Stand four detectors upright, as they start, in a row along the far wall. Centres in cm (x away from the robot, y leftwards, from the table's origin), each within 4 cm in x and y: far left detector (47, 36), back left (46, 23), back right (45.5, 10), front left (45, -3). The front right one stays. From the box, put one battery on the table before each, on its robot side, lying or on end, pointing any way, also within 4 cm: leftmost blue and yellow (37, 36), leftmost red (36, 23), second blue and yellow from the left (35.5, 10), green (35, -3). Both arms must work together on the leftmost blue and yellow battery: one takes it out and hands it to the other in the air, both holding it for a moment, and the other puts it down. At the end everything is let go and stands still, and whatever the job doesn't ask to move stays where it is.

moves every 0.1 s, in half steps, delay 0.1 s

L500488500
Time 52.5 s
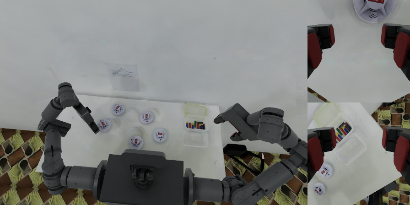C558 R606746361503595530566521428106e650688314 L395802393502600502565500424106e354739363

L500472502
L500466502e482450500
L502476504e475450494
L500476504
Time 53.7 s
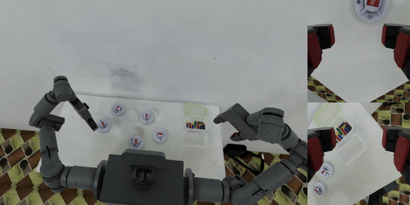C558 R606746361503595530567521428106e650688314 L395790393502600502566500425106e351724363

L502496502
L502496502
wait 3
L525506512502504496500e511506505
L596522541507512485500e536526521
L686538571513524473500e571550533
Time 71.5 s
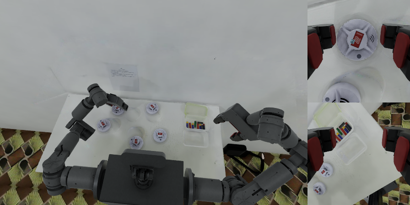C558 R606746361503595530567521428106e650688314 L438808434513594532592500462106e387752370

L500504500
L500504500
L500504500
L500506500
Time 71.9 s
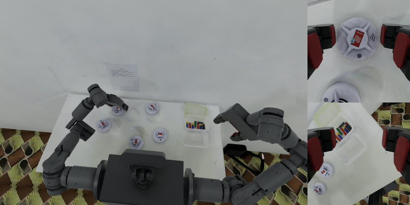C558 R606746361503595530567521428106e650688314 L439809434513594531592500462106e387753369

L500506500
hold
hold
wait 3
L500500500500500502460
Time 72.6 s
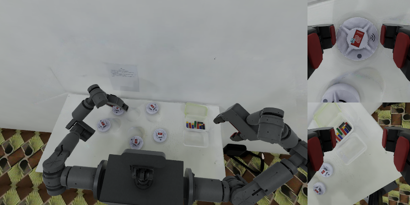C558 R606746361503595530567521428106e650688314 L439809434514594532592500462105e387753369

L500500500500500502460
L500500500500502500460
L500500500500500500460
L500500500500500500460
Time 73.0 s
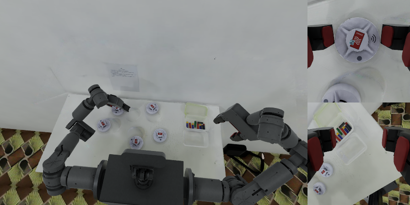C558 R606746361503595530567521428106e650688314 L439810434513594532592501461076e387753369

L500500500500500500460
L500500500500500500460
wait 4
L500488500
L500476500
L500470500
L500470500
L500470500
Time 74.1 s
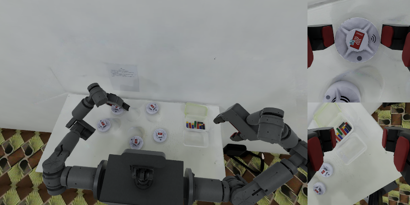C558 R606746361503595530567521428106e650688314 L438806434513594532592500461076e388751370

L500482500
L500494500
hold
hold
